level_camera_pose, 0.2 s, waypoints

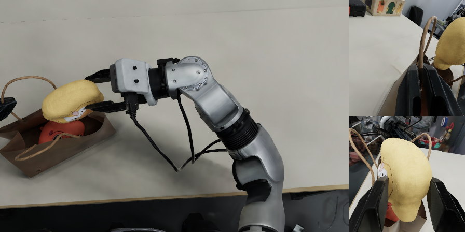R -138 701 208, -98 17 -11, -13 -8 99, 34. L -277 732 200, 82 14 56, 56 -44 -71, 3. Camera 936, 0 97 24, 100 0 0
R465675302402517489487492599034 L431683300582514556556456429003

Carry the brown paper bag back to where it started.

R458678300402518489487492599000 L431684300582514556556456429000
